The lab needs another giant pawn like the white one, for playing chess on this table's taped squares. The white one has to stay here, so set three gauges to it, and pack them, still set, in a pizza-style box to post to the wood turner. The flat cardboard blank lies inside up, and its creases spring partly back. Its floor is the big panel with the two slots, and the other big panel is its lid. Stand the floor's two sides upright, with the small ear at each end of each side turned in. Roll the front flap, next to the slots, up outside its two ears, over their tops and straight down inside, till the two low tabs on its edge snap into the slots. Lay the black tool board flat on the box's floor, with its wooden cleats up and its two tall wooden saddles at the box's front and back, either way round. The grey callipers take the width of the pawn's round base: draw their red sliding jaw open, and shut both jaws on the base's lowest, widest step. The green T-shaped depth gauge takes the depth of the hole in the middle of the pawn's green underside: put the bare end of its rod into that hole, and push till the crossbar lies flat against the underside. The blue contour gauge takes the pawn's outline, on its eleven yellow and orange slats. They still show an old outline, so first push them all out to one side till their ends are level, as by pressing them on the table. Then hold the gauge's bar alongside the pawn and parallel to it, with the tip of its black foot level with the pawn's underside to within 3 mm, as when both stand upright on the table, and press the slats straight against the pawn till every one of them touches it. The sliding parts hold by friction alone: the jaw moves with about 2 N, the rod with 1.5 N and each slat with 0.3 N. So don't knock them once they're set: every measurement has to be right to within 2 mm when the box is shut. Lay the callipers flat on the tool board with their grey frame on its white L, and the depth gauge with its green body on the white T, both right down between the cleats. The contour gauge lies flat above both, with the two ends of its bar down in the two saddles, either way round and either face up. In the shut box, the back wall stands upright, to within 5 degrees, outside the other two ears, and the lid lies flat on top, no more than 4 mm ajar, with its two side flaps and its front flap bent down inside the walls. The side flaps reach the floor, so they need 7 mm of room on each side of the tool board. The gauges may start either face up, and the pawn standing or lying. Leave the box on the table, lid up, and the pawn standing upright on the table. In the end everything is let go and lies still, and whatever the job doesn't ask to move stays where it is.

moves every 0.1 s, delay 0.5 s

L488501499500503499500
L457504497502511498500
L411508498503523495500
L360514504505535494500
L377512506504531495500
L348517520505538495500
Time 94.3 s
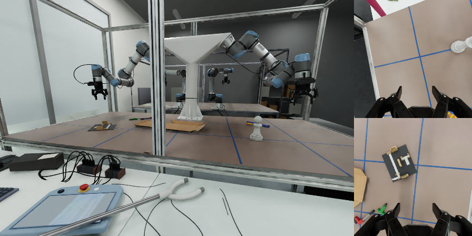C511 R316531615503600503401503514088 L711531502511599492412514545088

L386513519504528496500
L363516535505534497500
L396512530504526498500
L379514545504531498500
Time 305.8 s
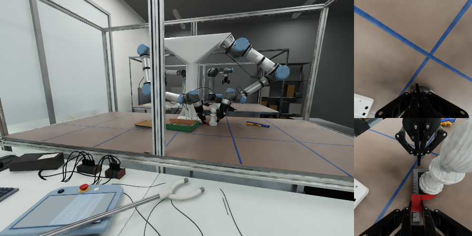C511 R564583598536593510526500403026 L598580604463593490527500404000

L502498501
hold
hold
hold
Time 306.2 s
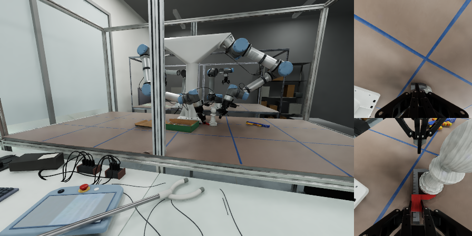C511 R564583598536593510526500404026 L603572606463592490527500404000

hold
hold
hold
hold
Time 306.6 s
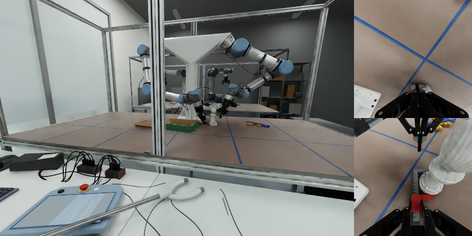C511 R564583598536593510526500404026 L604571606463593490527500404000

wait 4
R500500500501500500514
R500500500501500500514
R500500500501500500514
R500500499500500500514
R500499498500500500513
R499499498
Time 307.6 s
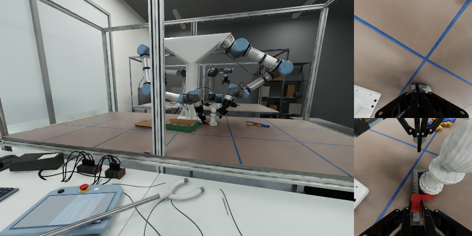C511 R564583598536593510526500404026 L603571606463593490527500404000

hold
hold
hold
hold
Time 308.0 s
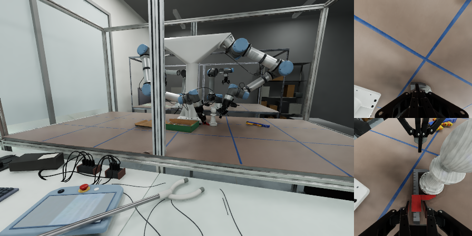C511 R564583599536593511527501404040 L603571606463592490527500404000

hold
hold
hold
hold
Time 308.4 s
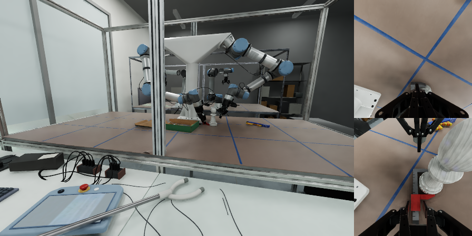C511 R564583598536593511526501404040 L603571606463592490527500404000

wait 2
R496501500
R493502499
R490502498
R489501497
R489501497
R490500497500500501500
R491500497
R491501498
R492501498
R492501498
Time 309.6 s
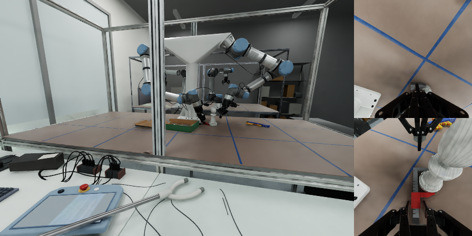C511 R563583598536593511527501404040 L604571606463592490527500404000

R493501498
R494500498
R495500498
R495500498
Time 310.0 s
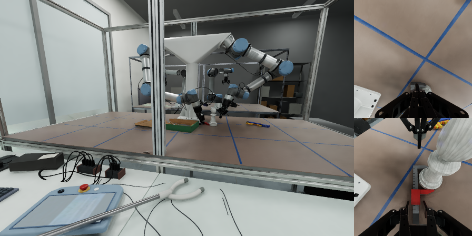C511 R560583597536593511527501404040 L604571606463592490527500404000

R495500499
R495500499
R495501499
R495501499500500501500
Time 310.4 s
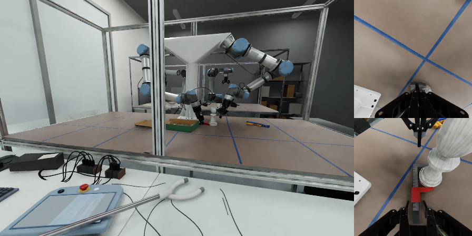C511 R559583597536593511527501404040 L604571606463592490527500404000

R495501498
R495500498
R495500498
R495500498
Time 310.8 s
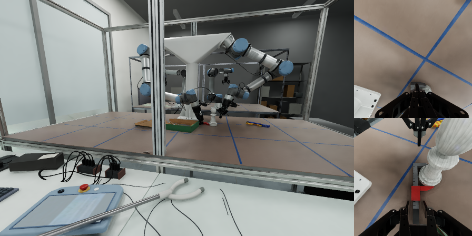C511 R558583597536593511527501404040 L604571606463592490527500404000

R495500499
R496500499
R497501499
R498501499
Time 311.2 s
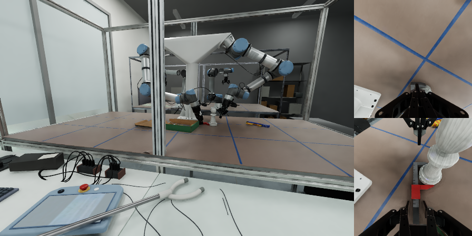C511 R557583597535593511527501404040 L604571606463593490527500404000

hold
hold
hold
hold
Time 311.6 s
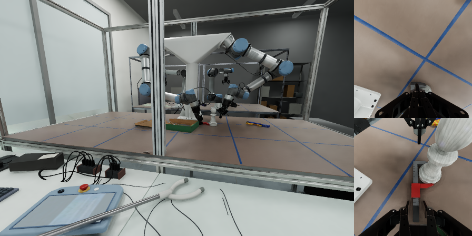C511 R556583596535593510527501404040 L604571606463593490527500404000

R500501500500500500460
R500500500500500500460
R500500500500500500460
hold
R500500500500500500471
R500500500500500500484
R500500500500500500484
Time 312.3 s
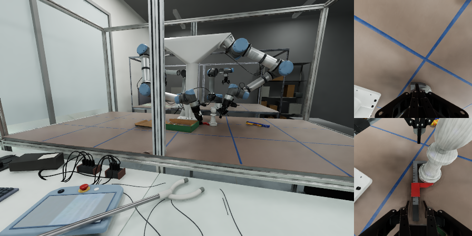C511 R556583596535593511527501404040 L604571606463593490527500404000

R500500500500500500484
R500500500
R500500500
hold
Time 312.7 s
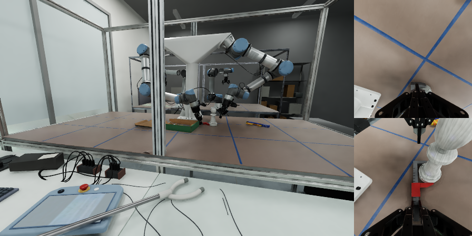C511 R556583596535593511527501404016 L604571606463593490527500404000

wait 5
R500496500
R501492501
R500489501
R501486500
R501484500
R501484500
R498480511
R495477521
R494480524
R496484524
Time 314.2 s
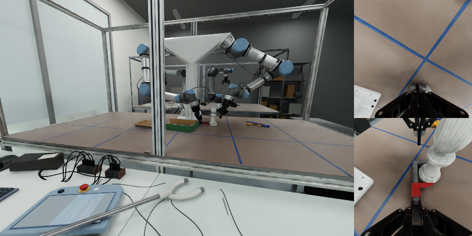C511 R556581596535593511527501404016 L604571606463593490527500404000

R497488520
R498492517
R498494514
R499495512
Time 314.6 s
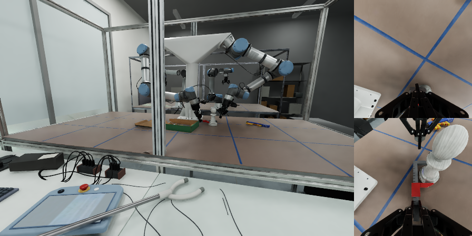C511 R555577598535593510526501404016 L604571606463593490527500404000

R499496511
R499496510
R500496509
R500497508
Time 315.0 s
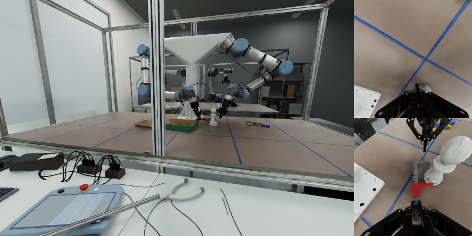C511 R554574602535593510526501404016 L604571606463593490527500404000

R500497508
R500497507
R500497507
R500497506
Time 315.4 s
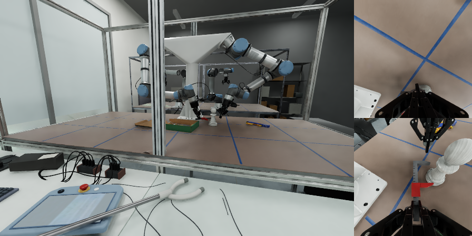C511 R553573605535593510526501404016 L604571606463593490527500404000

R500498506
R500498506
R501498506
R501498506
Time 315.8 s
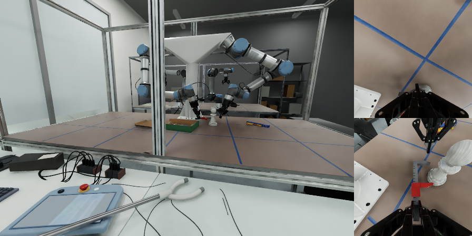C511 R553572606535593510526501404016 L604571606463593490527500404000

R501498506
R500498505
R500498505
R500497505
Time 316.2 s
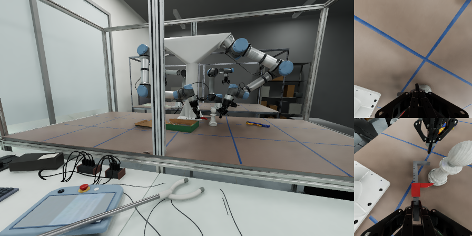C511 R552572607535593510526501404016 L604571606463593490527500404000

R501498505
R501498504
R501499503
R501499502
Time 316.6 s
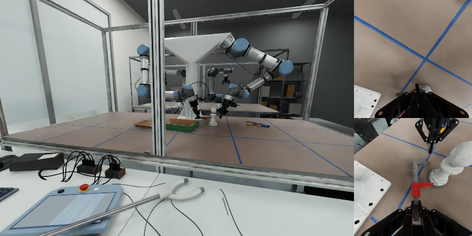C511 R552572608535593510526501404016 L604571606463593490527500404000

R501499502
R501499502
R501499502
hold
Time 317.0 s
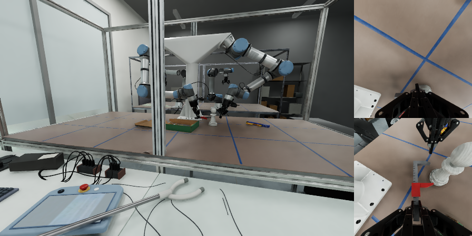C511 R552571609535593510526501404016 L604571606463593490527500404000

hold
hold
hold
hold
R500500499499499501490
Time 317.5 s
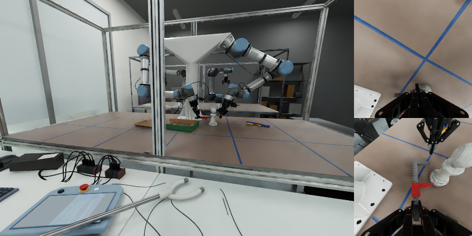C511 R552571609535593510527501404016 L604571606463593490527500404000

R499500497498498501490
R499499495497495501490
R498498492496491502490
R498497490495487502490
R497495486494483503490
R495495482492479504490
R493494480492476505490
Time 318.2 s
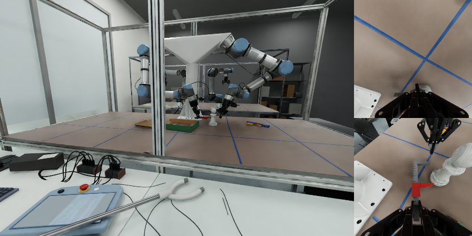C511 R552571609534593510527501404016 L604571606463593490527500404000

R492493478491472506490
R491492477491470507490
R489490476491467507490
R488489475491465507490
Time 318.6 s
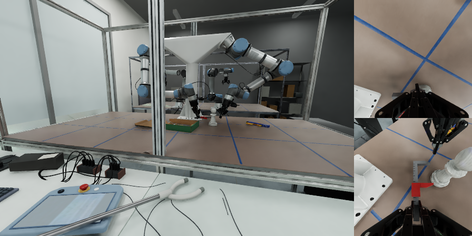C511 R551571608532594510537497407016 L604571606463593490527500404000

R487488474492463508490
R486486474493462508490
R485485474494461508490
R485483475495461508490
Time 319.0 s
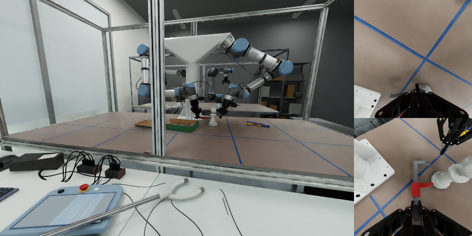C511 R549569603525596509557493418016 L604571606463593490527500404000

R484482476496460508490
R484481477497461508490
R483481478498462507490
R483481479499463507490
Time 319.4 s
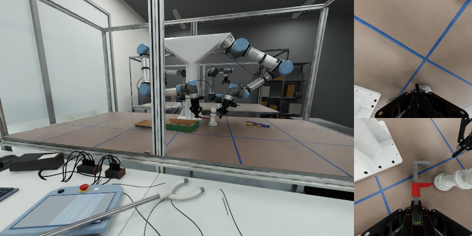C511 R546567597516598509579492439016 L604571606463593490527500404000

R484481481500465507490
R485481483501467506490
R486481484502469506490
R487482486502472505490
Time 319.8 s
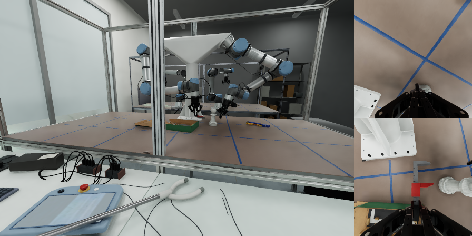C511 R543563592506599509595497469016 L604571606463593490527500404000

R488484488502476505490
R490486490502479504490
R492488491502484503490
R494491493502488502490
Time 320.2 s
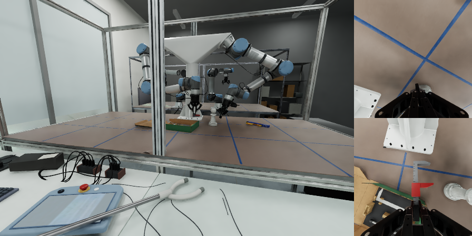C511 R539559588498600509600502498016 L604571606463593490527500404000

R497494495501493501490
R498496496501496501490
R500497497
R500498497
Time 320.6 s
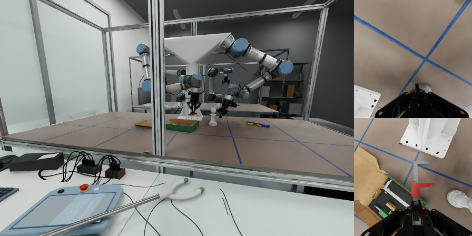C511 R536555585492599510598506520016 L604571606463593490527500404000

R500498497
R500498498
hold
hold
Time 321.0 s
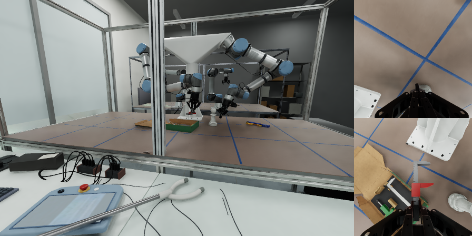C511 R535554584490599510596507527016 L604571606463593490527500404000

hold
hold
R500502499500499500490
R499504497500495500490
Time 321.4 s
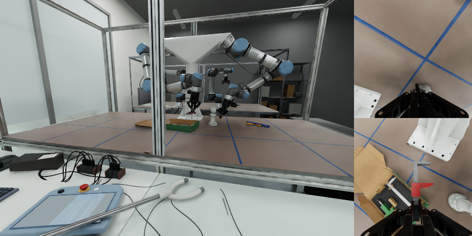C511 R534553584489599511596508528016 L604571606463593490527500404000

R498508494501490501490
R496511489502483502490
R493515486504477504490
R491518482506471505490
R488520480507467506490
R486522479509464506490
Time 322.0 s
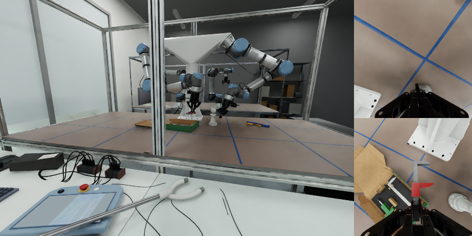C511 R534554584489599511595507529016 L604571606463593490527500404000

R485522479510462506490
R484521479512462506490
R484519480512463506490
R484517482512466505490
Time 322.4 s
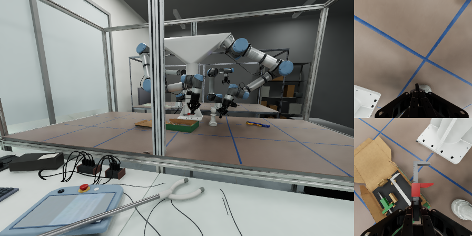C511 R533557580485598511589509545016 L604571606463593490527500404000

R485514484511470505490
R487512488510475504490
R490508491508481503490
R493506494505488502490
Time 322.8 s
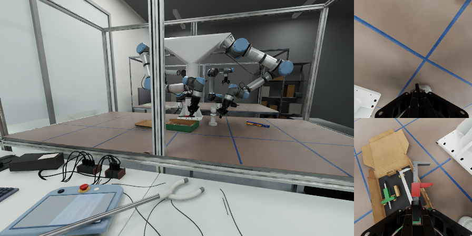C511 R530562575476596513570508571016 L604571606463593490527500404000

R496503497503493501490
R498502498501496500490
hold
hold
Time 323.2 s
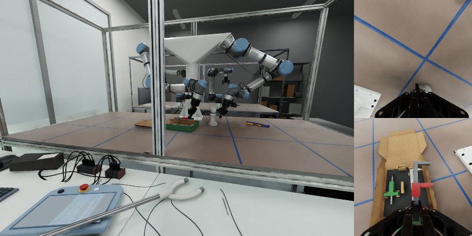C511 R526566571468594514549503587016 L604571606463593490527500404000

hold
hold
hold
hold
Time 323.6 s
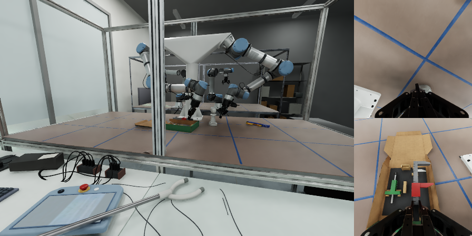C511 R525567570466593515542501591016 L604571606463593490527500404000

hold
hold
hold
hold
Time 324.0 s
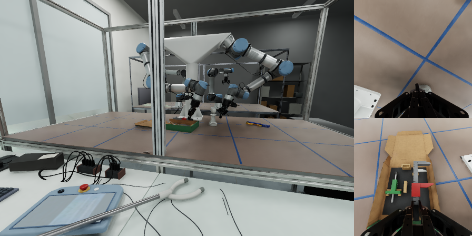C511 R525567570466593514541501591016 L604571606463593490527500404000

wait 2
R500504501501500501490
R499508501
R499511501
R500512501
R502511501501500501490
R502511501
R502510501
R502509501
R502507501
R503506501
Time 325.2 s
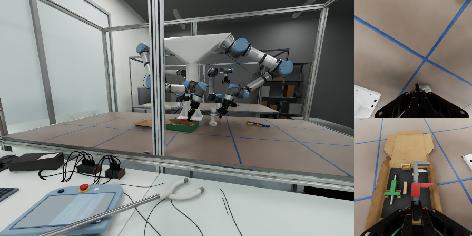C511 R524569570465593515542501591016 L604571606463593490527500404000

R503506501
R503506501
R503505501
R503505500
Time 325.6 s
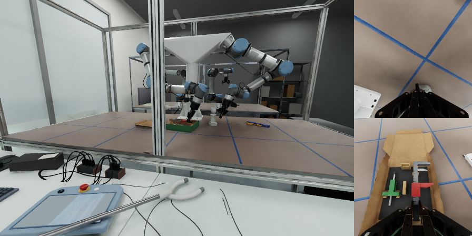C511 R524572570465592516542501591016 L604571606463593490527500404000

R503504500
R503504500
R503503500
R503503501
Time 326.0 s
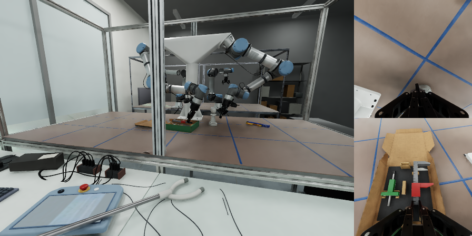C511 R524574571465592516542501591016 L604571606463593490527500404000

R503503501
R503503501
R503504500
R503504500
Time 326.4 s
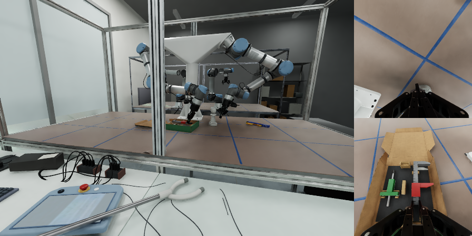C511 R524575571464592516542500591016 L604571606463593490527500404000

R503504500
R503503500
R503502500
R503502501
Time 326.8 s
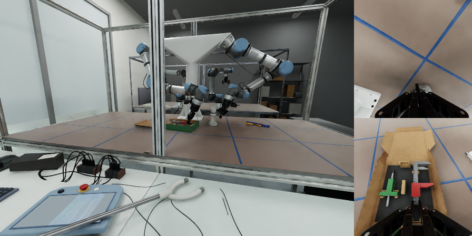C511 R524576571465592516542501591016 L604571606463593490527500404000

R503501501
R503500501
R503499500
R502499500
